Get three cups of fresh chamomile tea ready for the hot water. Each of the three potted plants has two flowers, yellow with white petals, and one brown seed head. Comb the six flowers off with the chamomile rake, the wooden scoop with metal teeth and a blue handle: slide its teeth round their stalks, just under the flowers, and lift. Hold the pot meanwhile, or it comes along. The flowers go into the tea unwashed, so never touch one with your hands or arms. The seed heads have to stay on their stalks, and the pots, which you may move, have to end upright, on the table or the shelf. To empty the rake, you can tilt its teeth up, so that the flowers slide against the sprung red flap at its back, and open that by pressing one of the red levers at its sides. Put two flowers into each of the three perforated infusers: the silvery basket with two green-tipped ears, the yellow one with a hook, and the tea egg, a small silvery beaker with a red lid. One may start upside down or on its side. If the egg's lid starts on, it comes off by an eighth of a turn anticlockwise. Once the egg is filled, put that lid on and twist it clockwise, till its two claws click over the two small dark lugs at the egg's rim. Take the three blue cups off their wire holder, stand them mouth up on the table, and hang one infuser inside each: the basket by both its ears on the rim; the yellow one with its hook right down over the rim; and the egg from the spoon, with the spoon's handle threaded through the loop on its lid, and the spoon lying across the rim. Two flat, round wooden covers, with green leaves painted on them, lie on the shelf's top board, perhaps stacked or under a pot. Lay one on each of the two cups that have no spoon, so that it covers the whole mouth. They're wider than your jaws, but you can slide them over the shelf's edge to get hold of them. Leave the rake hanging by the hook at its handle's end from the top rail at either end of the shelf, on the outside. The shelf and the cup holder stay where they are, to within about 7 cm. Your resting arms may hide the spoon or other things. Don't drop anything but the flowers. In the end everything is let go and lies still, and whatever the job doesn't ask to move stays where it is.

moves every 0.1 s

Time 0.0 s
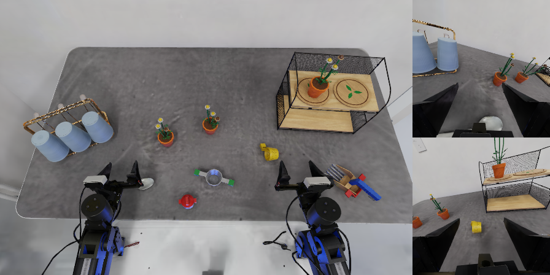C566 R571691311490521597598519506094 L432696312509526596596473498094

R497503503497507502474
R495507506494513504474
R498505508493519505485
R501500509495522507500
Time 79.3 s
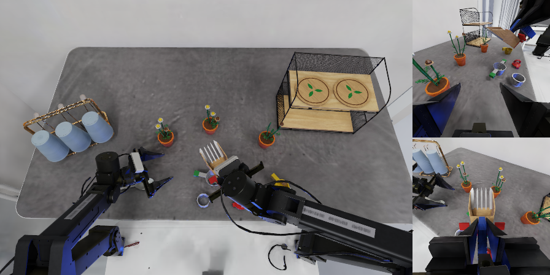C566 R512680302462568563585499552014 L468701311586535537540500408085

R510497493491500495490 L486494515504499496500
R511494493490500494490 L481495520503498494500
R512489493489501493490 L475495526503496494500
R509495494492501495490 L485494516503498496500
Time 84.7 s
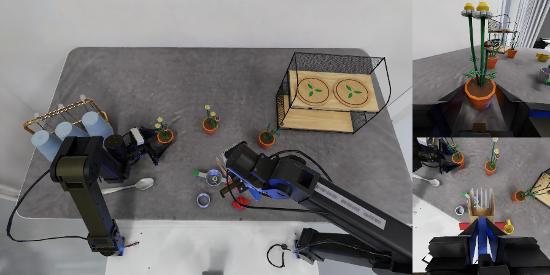C566 R523670296480592534586500550014 L464713344583518553554499416060

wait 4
R485499499 L511494494500498500490
R470499499 L523487487500496500490
R466500500 L527483486500496500490
R481501501 L526482489502494499490
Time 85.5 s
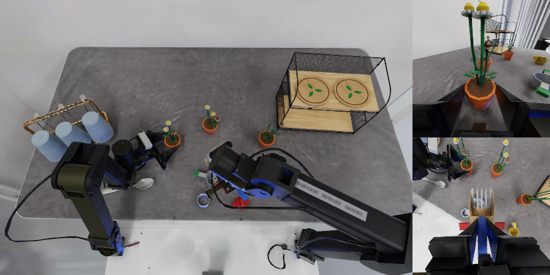C566 R514670295480592533586500552014 L472710338581519555556499417060

R494500502 L528486489502493499490
R500499502 L528488488502494499490
R500499502 L527485488502493499490
L528485488502492499490
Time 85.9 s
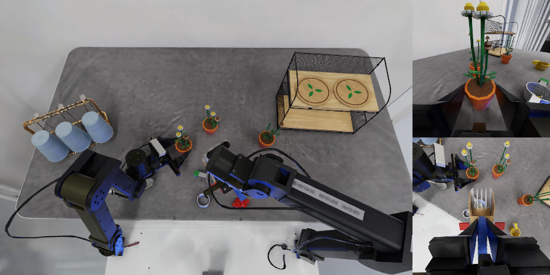C566 R513670295480592534586500551014 L484706332577520560562499421060

L527486489502493499490
L523488490501493499490
L520489492501493499490
L517491493501494499490
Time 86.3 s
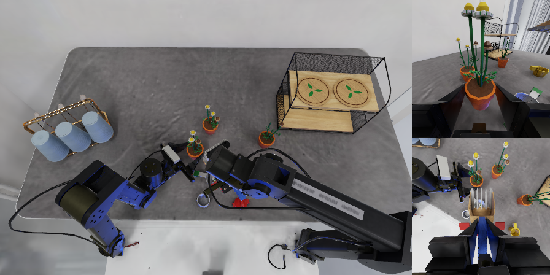C566 R513670296480592534586499551014 L493704326573520565566500425060

L514492496501495499490
L511492498501496499490
L509493498502497498490
L507495499502497498490
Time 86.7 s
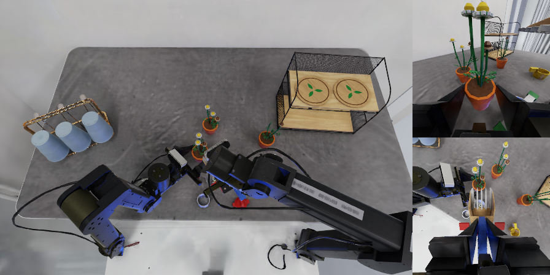C566 R513670296480592534586499551014 L497703324571521568569500428060

L507495499502497498490
L507494500502497498490
L508493500502498497490
L508493500502498497490
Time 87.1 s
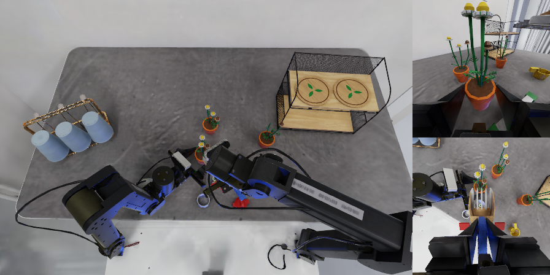C566 R513670296480592535586499551014 L500704323569521569571500429060

L506493500502498497490
L503493502502499498490
L501492503502499498490
L501493503502499498490
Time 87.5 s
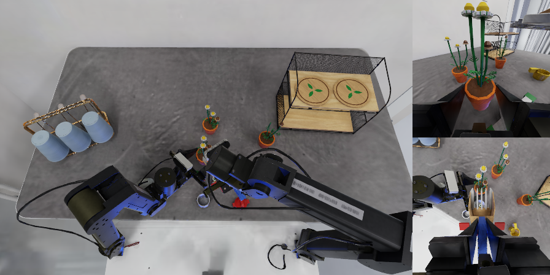C566 R513670296480592535586499551014 L500704322569521569571500430060

L501493503502499498490
L501493503502499498490
L501494502
L500496501
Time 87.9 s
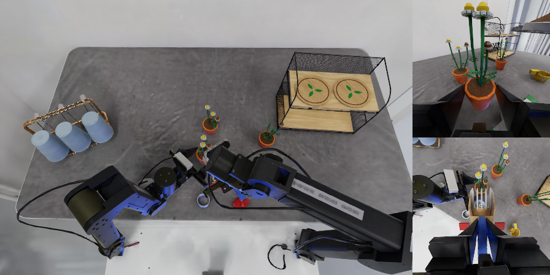C566 R513670296480592535586499551014 L501703323569519570571500430060

L500498500
L500499500
hold
hold
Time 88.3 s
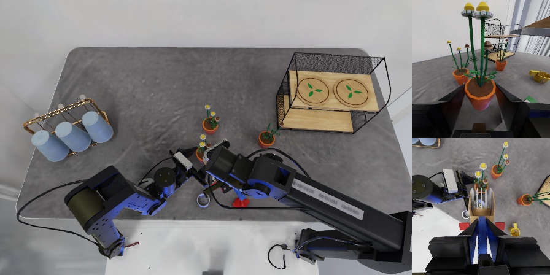C566 R513670296480592535586499551014 L501702323569518570572500430060

hold
R496500504
R493500509
R491500513
R491500515500499501490
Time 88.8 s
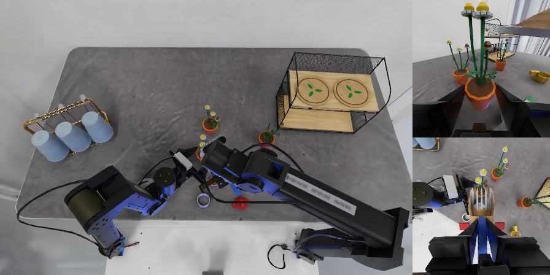C566 R510670299481592535587499550014 L501703323569518570572500430060

R490499516
R489498517
R492499510
R494499508
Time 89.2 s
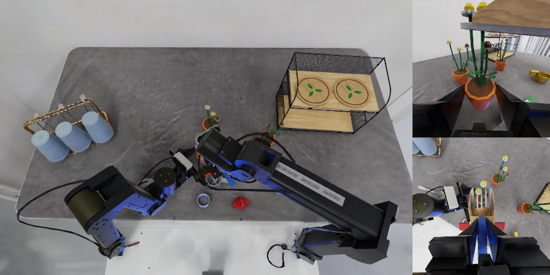C566 R507669305480591536587500550014 L501703323569518570572500430060

R494499509
R494500510
R496501505
R497501503
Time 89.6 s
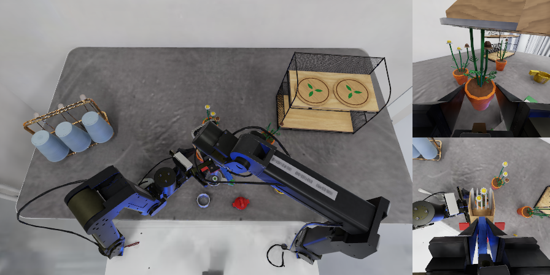C566 R505669309479591536587500550014 L501703323569518570572500430060

R497500503
R497501504
R497501505
R497501505
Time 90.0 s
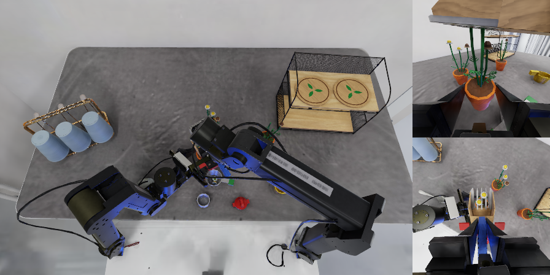C566 R504668311479591536587500550014 L501703323569518570572500430060

R497501503
R498501500
R500502498
R501502498
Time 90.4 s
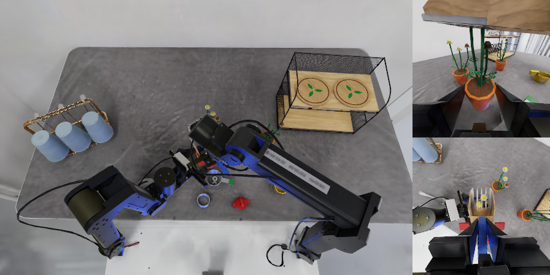C566 R503668312479591536587500550014 L501703323569518570572500430060

R501502498
R500502498
R500502499
hold
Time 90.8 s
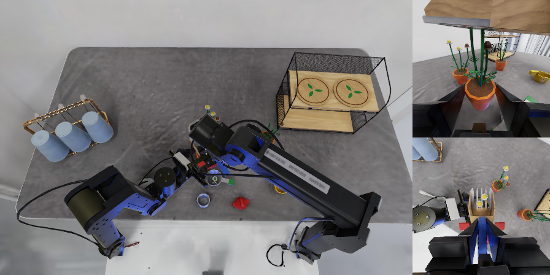C566 R503668312479591535586500551014 L501703323569518570572500430060

hold
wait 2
R500495500
R500490500
R500486500
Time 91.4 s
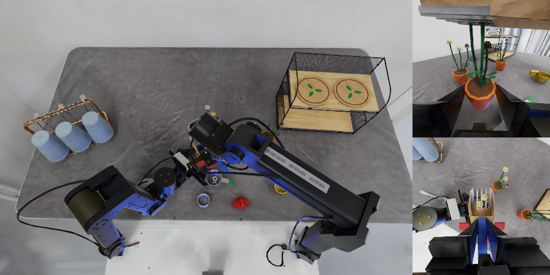C566 R503667312480592534586500551014 L501702323569518570572500430060

R501486499
R501480500 L500502500
R500474500 L499505500
R500483500 L499503500
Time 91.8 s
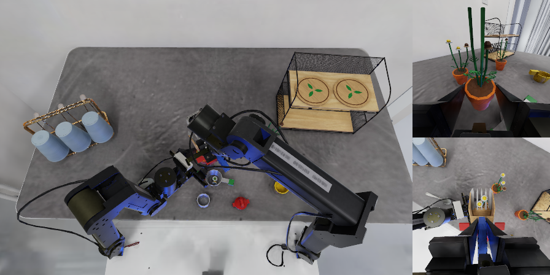C566 R503659312478591535586501551014 L501703323569519570572500430060

R502496499
R502501500 L500498501
L500498501
L500498500
L501498500
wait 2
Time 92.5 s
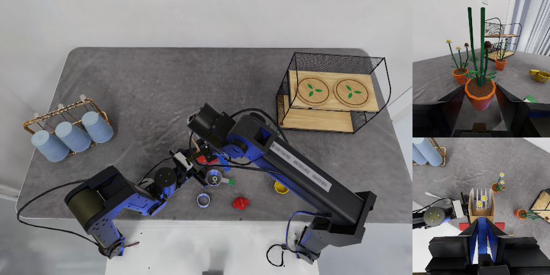C566 R503659312479592534586500551014 L501703323569519570572500430060

hold
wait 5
L500505500
L500510500
L486509507500503500490
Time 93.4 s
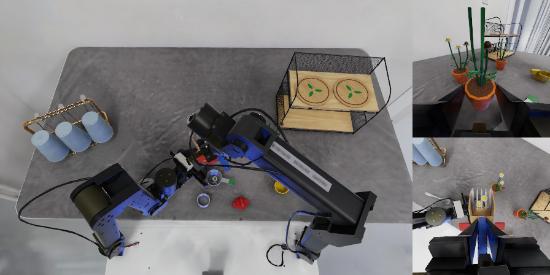C566 R503659312480592535586500551014 L500705324569519570571500430060

L473503514500505500490
L469500516501506500490
R498510492505500503490 L472500513501509500490
R496520485510500506490 L472502513500510501490
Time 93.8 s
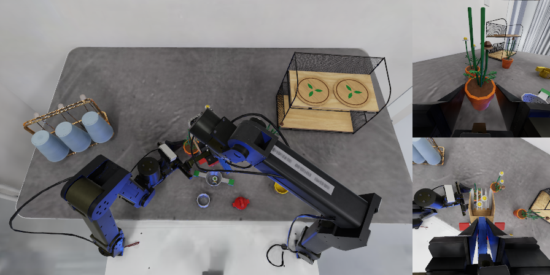C566 R504662310480591537586499551014 L488704331573517567568499426060

R493521483512500508490 L472502513500509501490
R490518487513500510490 L473505512499509501490
R491519487514501511490 L472507512499509501490
R492519487513501511490 L472509512498509501490
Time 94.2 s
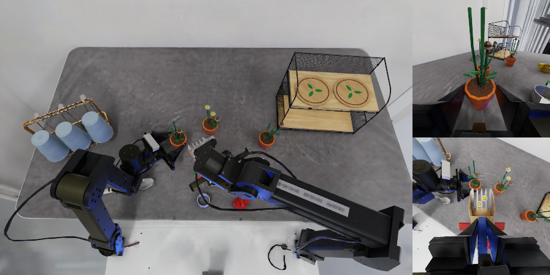C566 R502672302471582550585498552014 L476704338577516561562500421060

R491518486513501511490 L473514511498509501490
R492519486514501511490 L473517510498509501490
R493517486513501510490 L475518509498508501490
R492518485514501511490 L486517503499506500490
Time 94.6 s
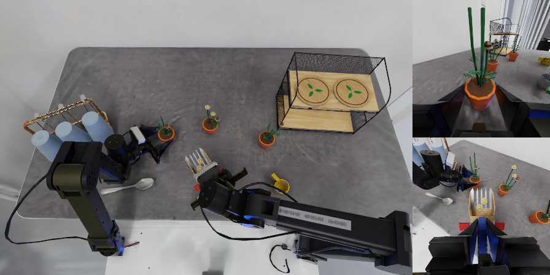C566 R500681296463570562585498553014 L465709344581517556556500417060

R492520483515501512490 L496517498498505500490
R494516486512501511490 L501513496499504500490
R493515487512501511490 L501506497500502500527
R493517484514501512490 L501504497499501500527
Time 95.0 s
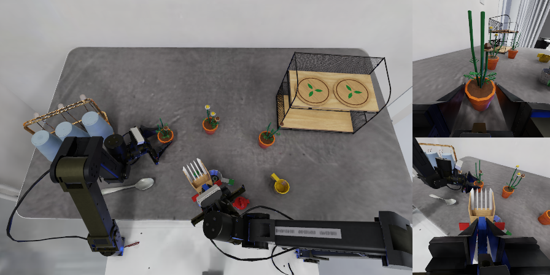C566 R499690289456555571584498554014 L464712344583517554554500416072

R494516485512501510490 L501503497499501500522
R496504494507501508490 L489501488498502500505
R498495501503501506490 L477497480
R500496502501501503490 L471495475498502500500
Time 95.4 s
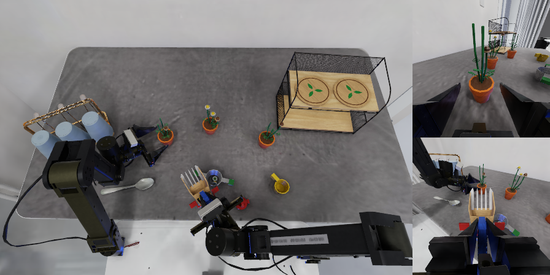C566 R497693285452546575584500554014 L458710341582517554555502416085

R501498501 L484487474497504500500
L496478474496505501500
L502475476496505501500
L508484471494507502460
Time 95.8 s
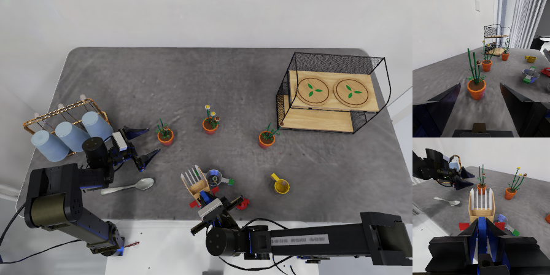C566 R497693285452546575584500554014 L455699334584518551551504414078

L514490465494508503460
L518493463494509503460
L519497461494509503460
L519502460494509504460
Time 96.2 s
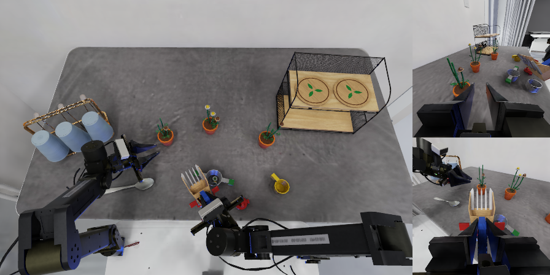C566 R497693286452545575584500554014 L461695321587524543543504410015

L520504460494510504476
L519505461494510505495
L519506460494509505500
L518507460495509505500
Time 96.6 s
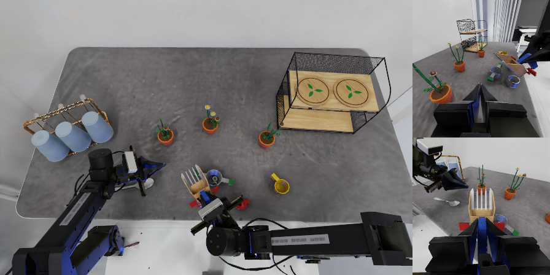C566 R497693286452545575584500554014 L468694308590531531532505405000

L518507460495509505500
L518506461495508505500
L518506461494508505500
L517506461494508505500
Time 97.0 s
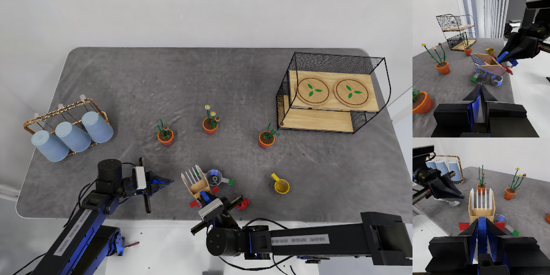C566 R497693286452545575584500554014 L475695294591537521520506402000

L517505461494508505500
L515505464494507505500
L509505476495504504500
L507505480495503504500
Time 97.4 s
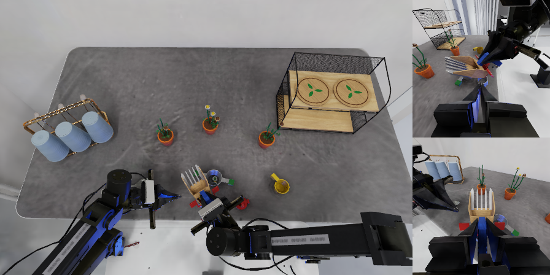C566 R497693286452545575584500554014 L480695283590542512512504401000

L507505480495504503500
L507504481496504503500
L505504484496503503500
L504503487497502503500
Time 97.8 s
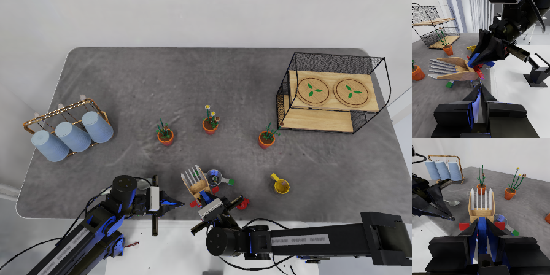C566 R497693286452545575584500554014 L483696277589544508507503400000

L503503489497502502500
L502503490497502502500
L502503490497502502500
L502503489498502502500
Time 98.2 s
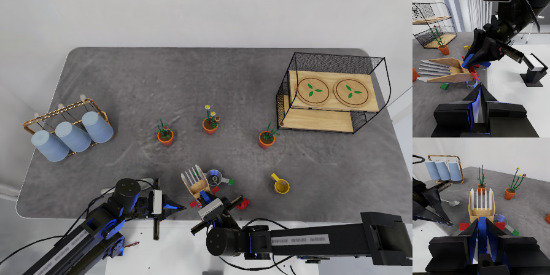C566 R497693286452545575584500554014 L484696274589545505505502400000

L502502490498502502500
L501503493498501502500
L500503496
L499502497
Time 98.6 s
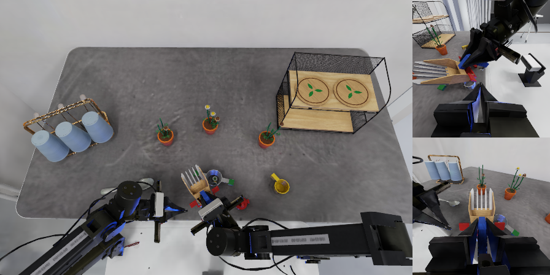C566 R497693286452545575584500554014 L485696273589546504504502400000

L499502497
L499502497
L499502497
L499501498
L499501498
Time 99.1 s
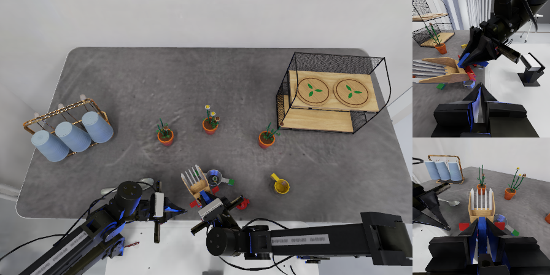C566 R497693286452545575584500554014 L485697273588547504504501400000

hold
hold
hold
hold
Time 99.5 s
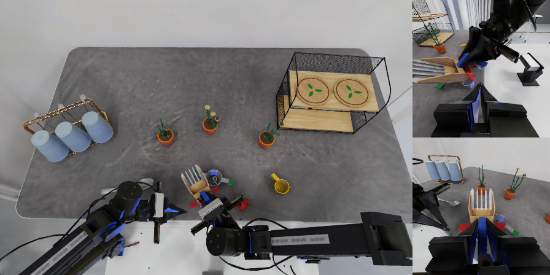C566 R497693286452545575584500554014 L485697272588547503503500400000

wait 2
R498505500501500500490 L504504501
R497510500 L508509502
R497513500502500500490 L510512504
R496512500503500501490 L510511505
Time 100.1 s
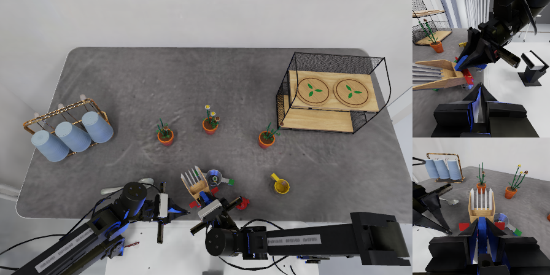C566 R497696286452544576585499553014 L487700272588548502502499400000

R497506500 L511507508
R498501500 L513504510
L507501512
L502498513
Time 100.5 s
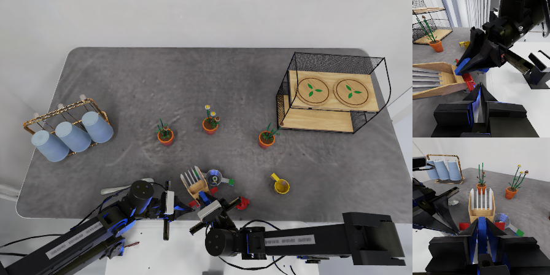C566 R496698286452542577585500553014 L490702275588548502503499400000

L498498511
L496500509
R499501498 L496502509
R499501499 L496504508
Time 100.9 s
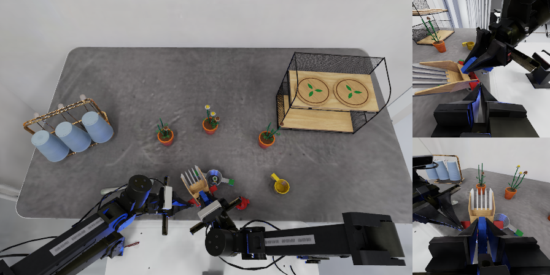C566 R496698286453542577585499552014 L489703278588547502503499400000

L497504506
L498504506
L497505507
L497505506
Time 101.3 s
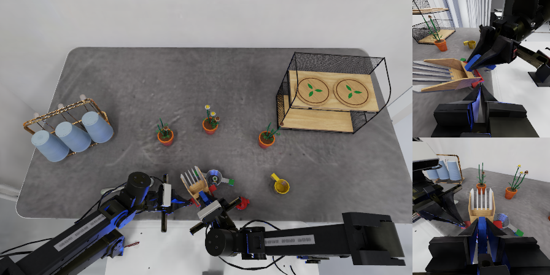C566 R496698286452542577585499553014 L488704280588547503503500400000

L498504503
L499502501
hold
hold
L500502501
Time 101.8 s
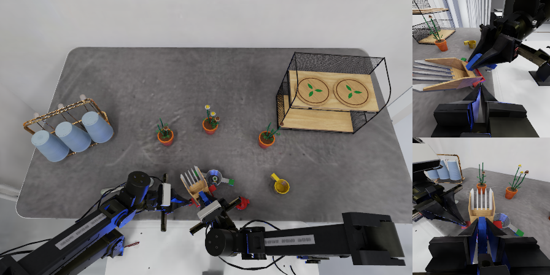C566 R496698286452542577585499553014 L488704280588547503503500400000

hold
hold
hold
hold
hold
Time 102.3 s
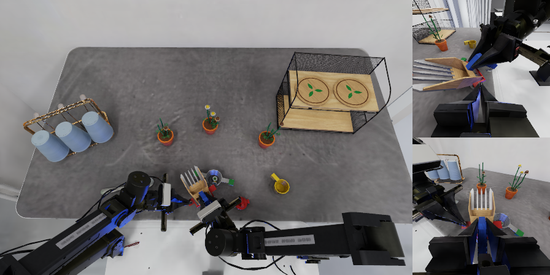C566 R496698286452542577585499553014 L488704280588547503503500400000

hold
hold
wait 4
R504486503499498498490 L501497496
R508472506498496497490 L502494492
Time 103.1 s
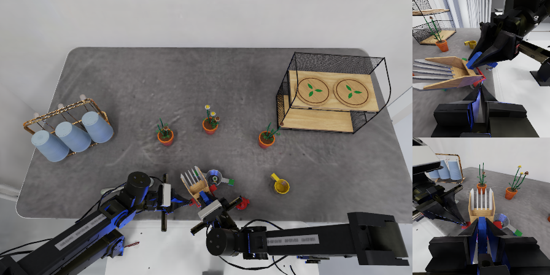C566 R497695286451544576584499555014 L488704280588546504503502400000

R510465508497495496490 L503493490
R518476514496491493490 L501497485
R525484522495489491490 L498503479496499502500
R519489518496490493490 L497505482495500502500
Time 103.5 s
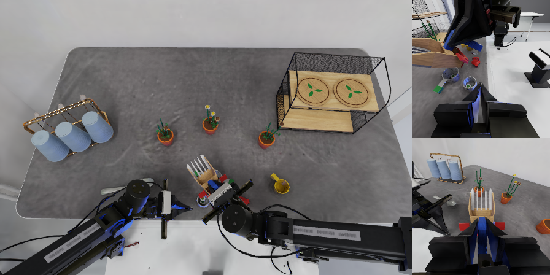C566 R504686293448551569579497562014 L489702274589546503503502400000

R518497512495486490490 L487501484
R523497515493484489490 L476501481
R519495513495488492490 L479503481
R518495511495486491490 L489504487498501502540
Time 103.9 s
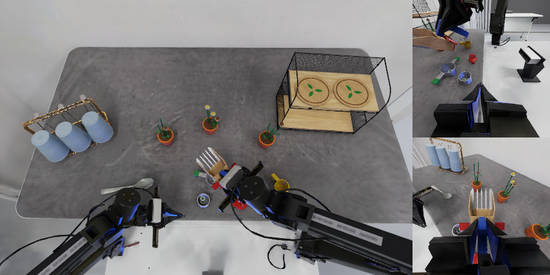C566 R513685300446562557569493572014 L482702269588546504504501400005

R521495514493484490490 L497502494499501501540
R518494512495487493490 L500500498499501500540
R518495510494485493490 L504500513500494499540
R522494513493483491490 L508499526501487498540
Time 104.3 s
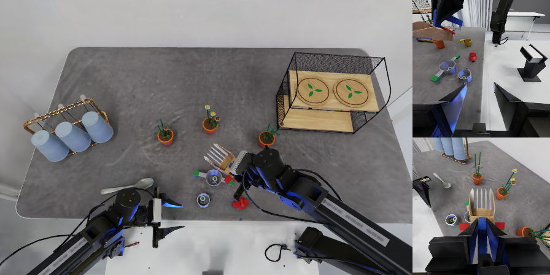C566 R521683307446571545557492582014 L483703271588548507508500400066

R518493511495486493490 L508496526502487497527
R517494509494485493490 L509494528502486497511
R521493512492483492490 L509495532502484497500
R518493511494487494490 L507496527502486497500
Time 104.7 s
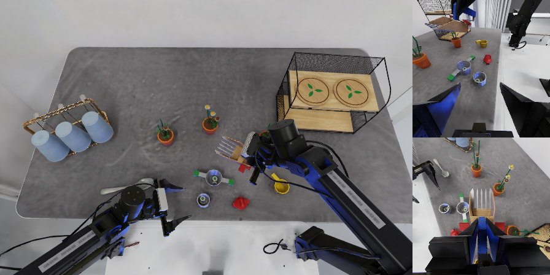C566 R530680314449580532544492589014 L485703282585546525527502404084

R518494508494485494490 L508494528503486496500
R522492511492484493490 L510495531503484496500
R518493510494487494490 L508494527502486497500
R518494507493486494490 L508492529503486496500
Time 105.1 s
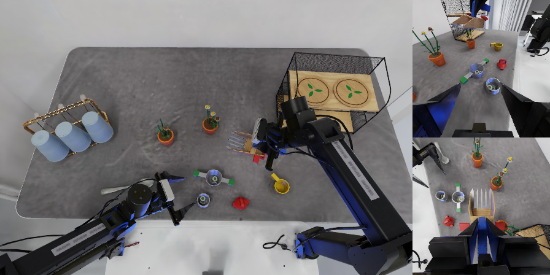C566 R538678321454587519530495595014 L488704292580544540543503410085

R522492510491484493490 L510492533503484496500
R519494509492487495490 L508492527503486496500
R507498497494492498490 L509491530503485495500
R499498492497496501490 L510493535503483495500
